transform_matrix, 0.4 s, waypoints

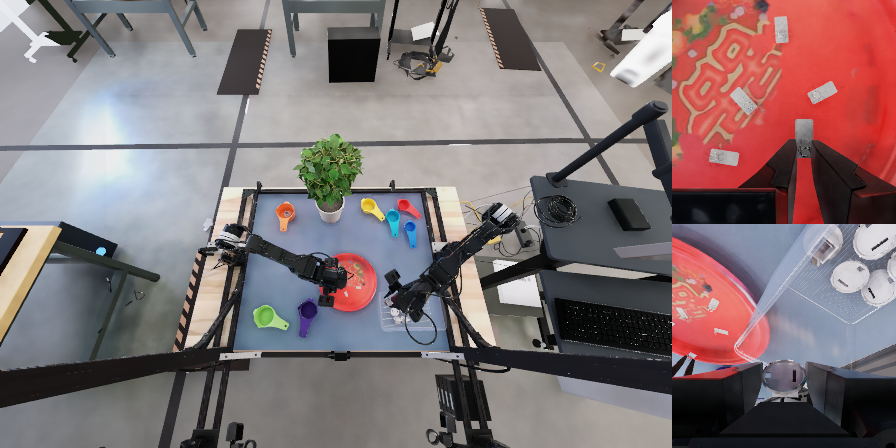R -187 -181 116, -20 56 -80, -84 -52 -16, 33. L -121 17 63, -7 -41 -91, -99 11 2, 8. Camera -301 19 1035, 43 0 -90, 0 -100 0
right matrix: 0.508 -0.839 -0.197 -0.187 -0.641 -0.520 0.564 -0.181 -0.576 -0.160 -0.802 0.116; gripper: 0.033
left matrix: -0.092 -0.994 -0.065 -0.121 -0.904 0.111 -0.414 0.017 0.418 0.021 -0.908 0.063; gripper: 0.008

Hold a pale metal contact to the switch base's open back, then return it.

right matrix: 0.649 -0.742 -0.164 -0.194 -0.603 -0.635 0.483 -0.195 -0.463 -0.215 -0.860 0.110; gripper: 0.000
left matrix: -0.178 -0.982 -0.068 -0.120 -0.919 0.191 -0.346 0.025 0.353 0.000 -0.936 0.048; gripper: 0.000
